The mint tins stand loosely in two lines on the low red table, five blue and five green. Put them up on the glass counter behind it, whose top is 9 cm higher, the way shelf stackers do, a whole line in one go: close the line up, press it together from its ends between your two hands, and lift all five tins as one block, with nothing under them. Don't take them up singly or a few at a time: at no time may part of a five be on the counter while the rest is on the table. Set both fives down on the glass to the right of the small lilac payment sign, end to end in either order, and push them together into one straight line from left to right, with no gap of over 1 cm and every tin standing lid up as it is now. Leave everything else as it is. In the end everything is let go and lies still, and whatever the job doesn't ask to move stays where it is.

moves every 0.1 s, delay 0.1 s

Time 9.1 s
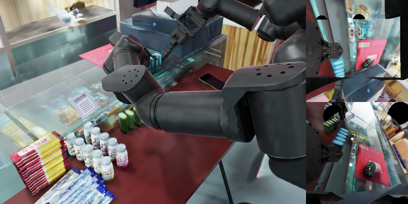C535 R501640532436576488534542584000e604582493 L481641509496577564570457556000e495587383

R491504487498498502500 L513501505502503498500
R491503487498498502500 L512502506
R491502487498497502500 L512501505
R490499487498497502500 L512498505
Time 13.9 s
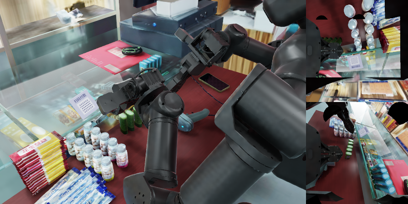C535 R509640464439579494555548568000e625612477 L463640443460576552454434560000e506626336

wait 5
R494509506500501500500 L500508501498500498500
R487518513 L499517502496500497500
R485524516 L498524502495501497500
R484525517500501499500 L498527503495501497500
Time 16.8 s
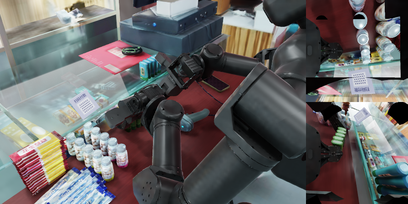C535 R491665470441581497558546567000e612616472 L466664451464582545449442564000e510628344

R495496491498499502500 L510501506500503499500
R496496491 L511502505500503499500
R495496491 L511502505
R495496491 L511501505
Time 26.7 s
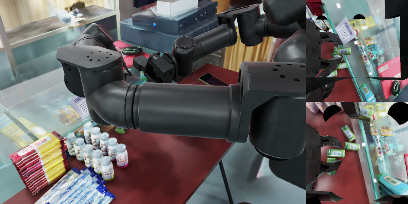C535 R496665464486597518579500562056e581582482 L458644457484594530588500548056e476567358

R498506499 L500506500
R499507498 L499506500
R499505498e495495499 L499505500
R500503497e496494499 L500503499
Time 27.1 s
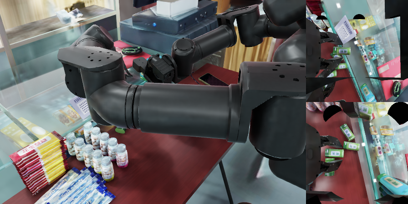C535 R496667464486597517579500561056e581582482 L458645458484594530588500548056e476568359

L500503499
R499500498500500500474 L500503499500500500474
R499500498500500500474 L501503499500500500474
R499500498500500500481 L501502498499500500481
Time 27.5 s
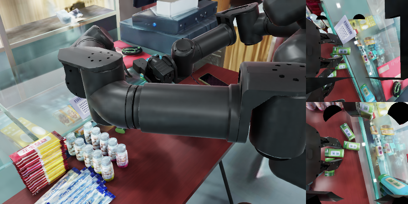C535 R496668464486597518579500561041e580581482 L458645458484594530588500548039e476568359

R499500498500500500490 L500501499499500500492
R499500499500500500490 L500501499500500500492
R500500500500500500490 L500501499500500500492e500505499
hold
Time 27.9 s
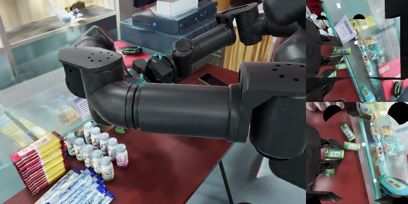C535 R495668464486597518579500562041e580581481 L458645458483594530588500548039e476568359

hold
hold
hold
R500492500 L502492498
R500483500 L504483497
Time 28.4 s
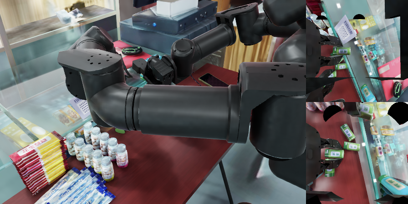C535 R496667464487598518579500562041e580580482 L458645457484594529587500549039e476568358

R498472503500499500490 L511484493501510500490
R498467504 L517488490502520500490
R504475512500489501490 L520495485501523501490
R510486519500479501490 L522496486501524501490
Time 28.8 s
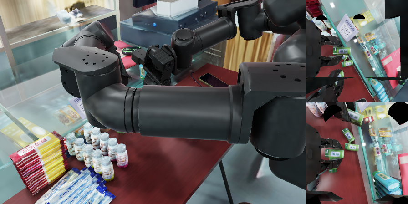C535 R496658464486598517576500565041e581576484 L463643453490594532595500531039e475566354

R516495528501478500490 L524498486501526500490
R516497528501477500490 L523498486501526500490
R516499528501477500490 L521500485500525500490
R516498528501478500490 L520502486500525501490
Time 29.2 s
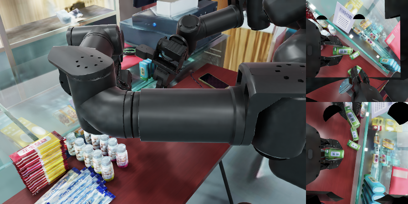C535 R502656473481598510549500587041e589569490 L473644446503594534600499494039e473565348

R516499527500478500490 L515506488501525501490
R516499527500477500490 L512509488501525500490e498501488
R517499527501477500490 L508512487500525500490e499503491
R517499525501478500490 L509514490500525500490
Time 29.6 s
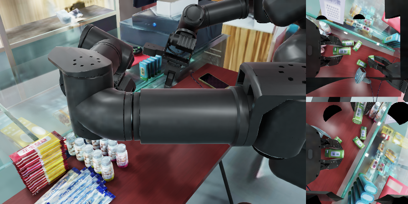C535 R509656484478598502511501599041e595564493 L479648440517594530588499453039e472563343

R517501522501478500490 L507515489500525501490
R518503519500477500490 L505514490501525501490
R520504518500476500490 L504514490500524500490
R520505519501477500490e524498507 L504514490500524500490
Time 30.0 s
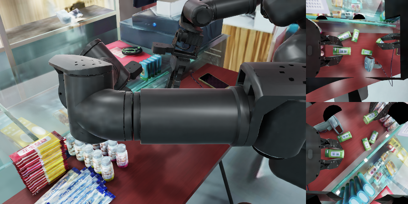C535 R515657491478597495480501598041e602562496 L483653436525594523568500426039e472565343

R520506519501477500490e524499506 L505515491500524500490
R521508517500477500490 L505515491500524500490e502517508
R523509518500477499490 L504517493501521500490e503519509
R522507520501477499490 L505518496501517499490
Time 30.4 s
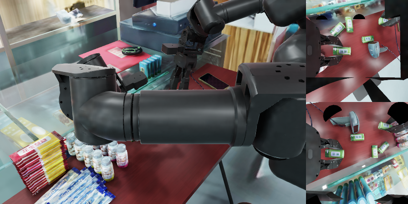C535 R523660498480597487447500585041e611561498 L485660431532594512537499407039e473569346

R518511518501481499490 L502517498500509500490
R515515516500485500490 L499516501
R509517509500492500490 L498508502
R506518505 L499501502
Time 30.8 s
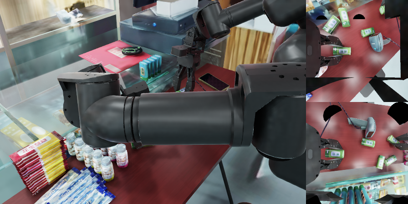C535 R529664504484597483426499567041e615561498 L486667430533594508525499403039e474573350

R501510500
R500504499
R500501500500500500515 L500500502501500500518
R500501500500500500515 L500500502501500500518
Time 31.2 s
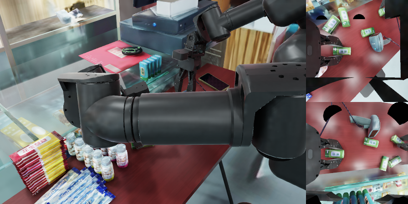C535 R530667504485597483426500567042e615562498 L486667430533594508525499403040e474574350

R500500500500500500512 L499499501501500500514
R500500500500500500505 L499498502501500500505
hold
hold
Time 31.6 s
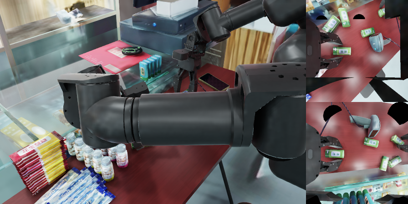C535 R530667504485597483426500567054e614562498 L486667430533594509525500403054e474573350

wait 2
R500500501504500496500 L501500500498500506500
R501500501509500492500 L502500501497500511500
R499499498513499489500e472497495 L508498502496501515500
R499499499515499486500e464498492 L508499500495501518500
R499499497515499486500 L510499500495502519500
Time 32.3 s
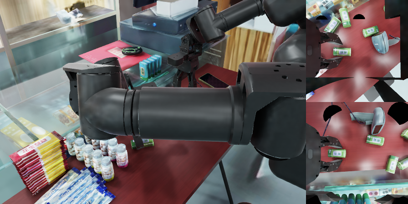C535 R531668506498600498427500568054e606561497 L486668431516599504527500404054e474570352

R499500497515499486500 L508500500495502519500e506493523
R501499499515499485500 L508500500494501520500e509496528
R500499501516499485500 L510500500494501519500
R500499502513499489500 L511500500494502519500
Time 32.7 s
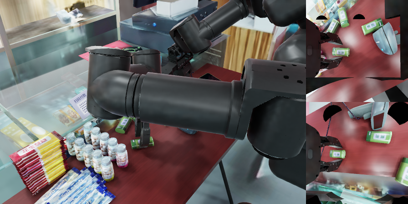C535 R531667506522595523426500568054e587560489 L489667432483598496526501404054e479566364

R500500501510499491500 L507500499494501519500
R502500502506500495500 L506501499495501515500
L503501499496500512500
R502500501500501500476 L500500498498500506500
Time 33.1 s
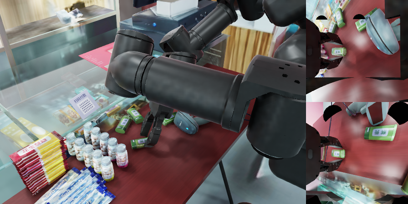C535 R531667506528591532426500567054e578561484 L491667432463592490526500403054e485565377

R502500501500501500476 Le500503500
R502500501500501500482 L498499498
R501500501500500500491 L502501498
R500500500500500500491 L501501499
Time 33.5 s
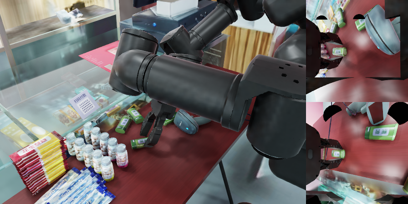C535 R531667506528591531426500567040e578561484 L490667432459591490525500403054e486565379

R500500500500500500491
L501501499500500500476
L501500499500500500476
L500500499500500500482
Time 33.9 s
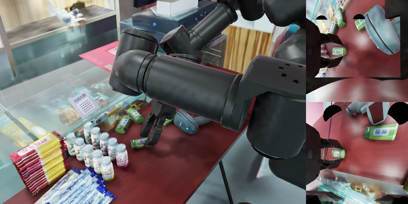C535 R531667506528591531426500567040e578561484 L491667432459591490525500403044e486565379

L500500500500500500492
L500500500500500500492
L500500500500500500492
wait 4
R500492500497500502490 L500494500501499498490
R499484499494500505490 L500487500503498495490
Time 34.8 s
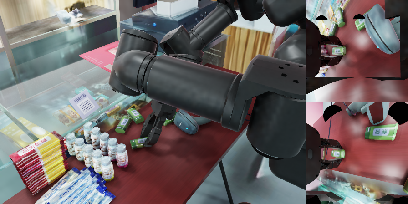C535 R531667506528591531426500567040e580560485 L491667432460591489526500403039e486565378

R495479499489500511490 L500482504505497493490
R491479495485500514490 L501481507507497491490
R491479495483501515490 L502483511508496490490
R489481493483500516490 L502486514508496489490
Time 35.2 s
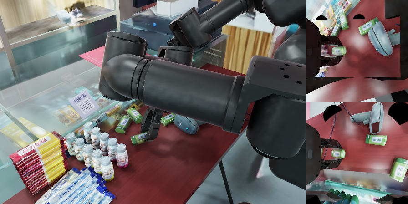C535 R529660504514598514425501567040e593556492 L491661433471596495530504405039e481563371

R490484494483500516490 L503488515508496488490
R490486493482500516490 L501488514507495488490
R491491492482501516490e540517508 L501488515507495489490
R492495494482501516490e534521505 L501488515508495489490e494513483
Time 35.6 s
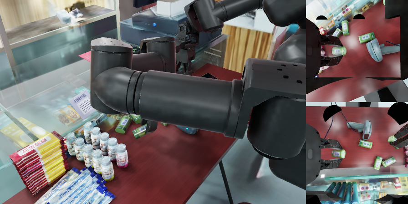C535 R524653500487598485425500566040e611558498 L493656439489599505537508408039e477566362

R491499492482500515490 L501489514508496488490e495514482
R491501493482501515490 L501490514508496488490
R491503492482501515490 L501490515508495489490
R492504494482501515490 L501492514507495489490
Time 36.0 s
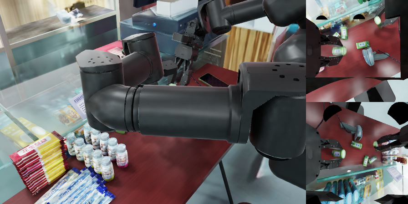C535 R519652496468587462424500565040e620565498 L494652444504599514543511410039e475570356

R492504493482500514490 L501495514507495488490
R493505494483500514490 L500496514508495488490
R491505492483500515490 L500498513508495489490
R491506490482500514490 L501499513507495489490
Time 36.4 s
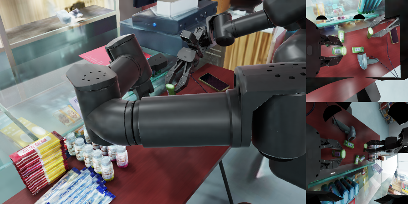C535 R515652493450565442424499565040e621576497 L495650450519595525551513415039e475575352

R491509490485500511490 L501499513507495488490
R491512491488500509490e482538484 L500498513507495488490
R493512492493500505490e487528487 L499499513507495489490
R494513494497501502490 L500499514508495489490
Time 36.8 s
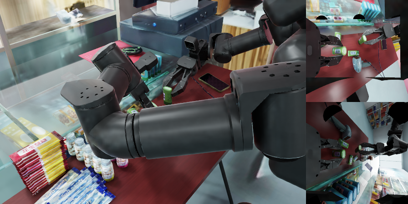C535 R512654489442544431423500564040e614589492 L496649455533587536558512419039e476581349

R497506496 L500499513507495488490e505520495
R499502497 L500500512507495488490e506521497
R500501499500500500516 L501499513507495488490
R500501499500500500516 L501499513507496488490
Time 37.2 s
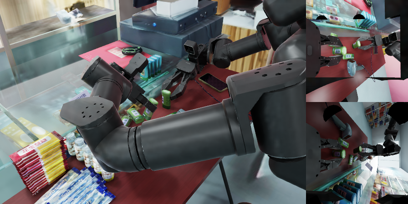C535 R511657488441542431424500565041e613592490 L496649460544576548565510424039e477588347

R500500499500500500513 L500499514508496489490
R500500499500500500505 L500500514507495489490
R506494507 L501499513507495488490
R513488516 L501499514507495488490
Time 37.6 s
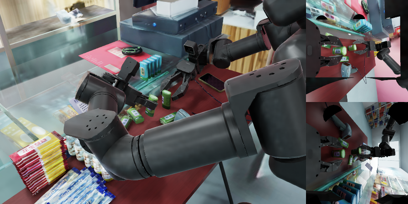C535 R512656488442542430423500564054e615591491 L497648467554560559571506430039e481595348

R519480523502504498500 L500500513507495488490
R521476525502507496500 L500499513507495488490
R520479517504514491500 L499500510505496491490
R516484507506520487500 L500500508504497493490
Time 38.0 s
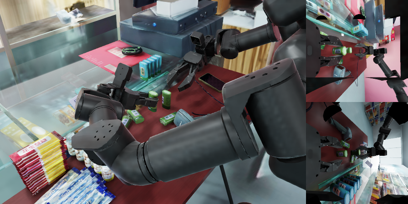C535 R518650497438547437430503572054e625584494 L498647471558547567575502434039e484600349

R517483498506520487500 L500498505503498496490
R516483499506520487500
R516483498505520487500 L499499501
R514481499506520488500 L499499501
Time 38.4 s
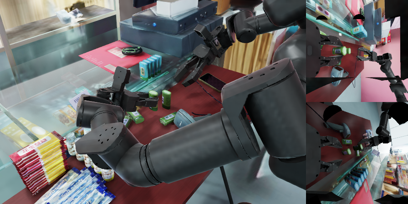C535 R525646499434565464458508591054e644570495 L498648472559542569576500435039e485603350

R513482500506520487500 L499499501
R513482500506520487500
R511483500506519488500
R511484500506518489500
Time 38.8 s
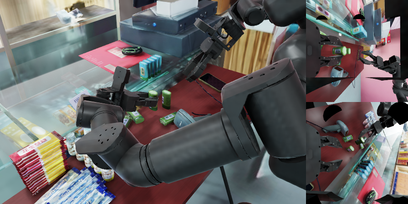C535 R532641500441580490491505599054e649564494 L498647472558542569576500436039e485603350

R506488499504512492500
R503491498502507495500e490504503
R501495501502504497500e494505502
R499499498
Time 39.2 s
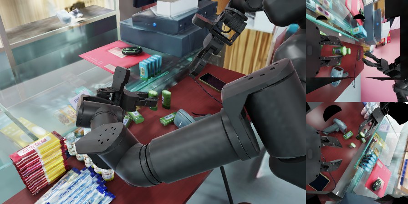C535 R535637501450587505509500600054e646563495 L498647472558542569577500436039e485603350

hold
hold
hold
L504502505
L508505510
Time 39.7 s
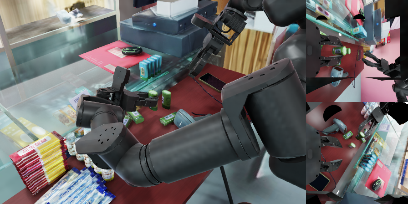C535 R535637501451587505509500600054e645563495 L498647473558542570577500436039e486603351

L517511518
L521516523
L521518520
L514518515
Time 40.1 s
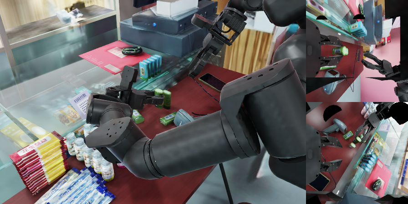C535 R535637500451587505509500600054e645563495 L505651481558541570577500436039e489605358

L507516508
L504513503
L501509500
L501505499
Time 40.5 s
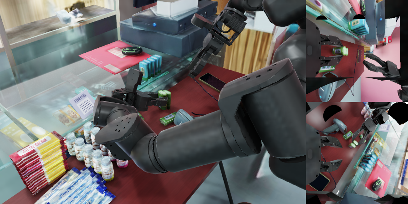C535 R535637500451587505509500600054e645564495 L508656484558542570577500436039e493606363

L501502499499501500517
L501502499499501500517
L500501499500500501513
L500501499500500501506
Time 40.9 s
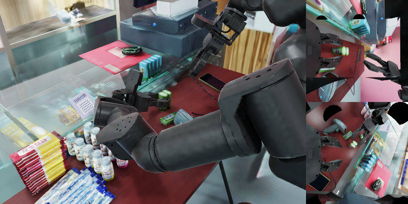C535 R535637500451587505509500600054e645564495 L508656485558542570577500436051e493606364

L501502499
L501502499
hold
hold
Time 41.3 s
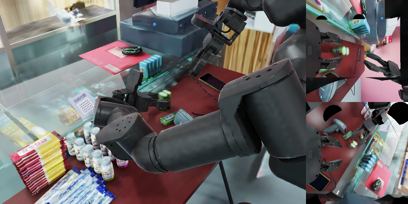C535 R535637500451587505509500600054e644564495 L508657484558542569576500436055e493606363

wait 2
R497501495499504499540 L494494492
R494501490498507497540 L488487485
R488502480496512495530 L478481478498498501500
R485502474496517493512 L475477474497497502500
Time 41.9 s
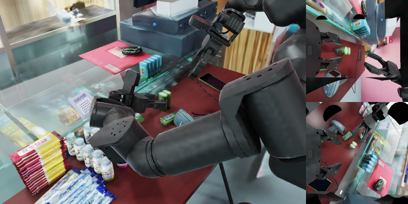C535 R534637497454589507518501598087e640565496 L504655479558544569577499436055e490605357

R481503468495519493500 L470481470491491506500e479486455
R481504468494520492500 L469489468485485510500e481483454
R482505467494520492500 L471487467485484511500
R482505467495520492500 L472487467485485510500
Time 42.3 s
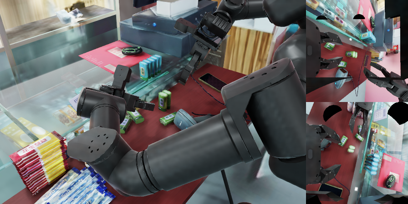C535 R527638485468594512546504589094e625568498 L490651466540561568587497451055e482599341

R483505466495519491500 L470488467484485511500
R482504466494519491500 L469489468484485511500
R482504468495519492500 L470489470485485511500
R483504470495518493500 L470490472485486510500
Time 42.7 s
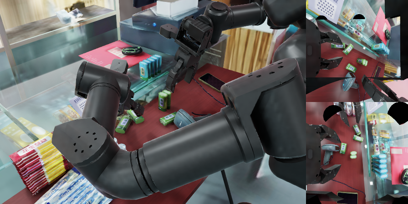C535 R520639472484598513571503571094e608572496 L476649451513582556596502474055e477591334

R488503477496513495500e470494492 L479491480490490507500e498495509
R491502485498509496500e478487495 L487491489494494505500e500498508
R495499497501505498500 L495496495497497502500
R498499500 L500496501
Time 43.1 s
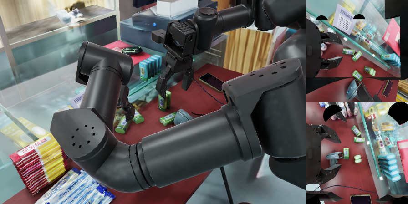C535 R515640463493599510582500557094e596572493 L468647443498590544599509486055e476588336

R500500502 L501498502
R500500502 L501498502
R500500502 L501499502
R499499502 L501499501
hold
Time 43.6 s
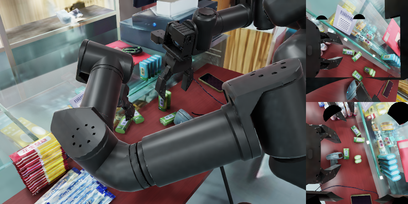C535 R515640463493599510582500557094e595571492 L468647443498590544599509487055e476588337

hold
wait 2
R500508501 L500508505
R499516502 L500516509
R500528502 L501528511
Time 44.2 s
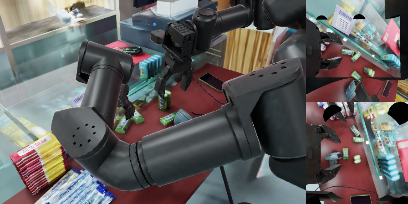C535 R515642464493599511583500556094e595571492 L468648445498589545599509487055e477589338

R499535501e496501498 L501534512
R501528499e495495499 L501527508
R500524503 L500522505
R497526503 L499519507
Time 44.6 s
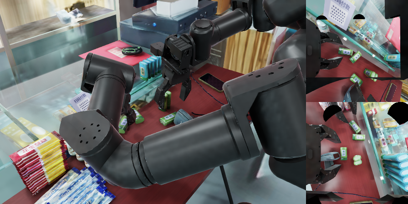C535 R514653464493599510583500556094e594573492 L468658449498589545599509487055e478592342

R500528501 L501519505
R502517499 L501512502
R501513499 L500509502
R499513499e495497499 L500509503
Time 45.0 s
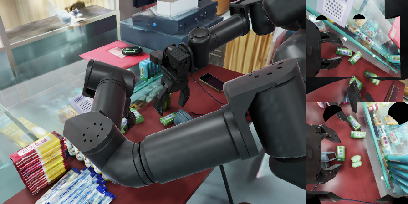C535 R514661466493599511583500556094e593575491 L468663452498589545599509487055e479594344

R500515499e495497499 L500510502
R500510501 L500509501
R500507501 L501507501
R500507499 L501505500
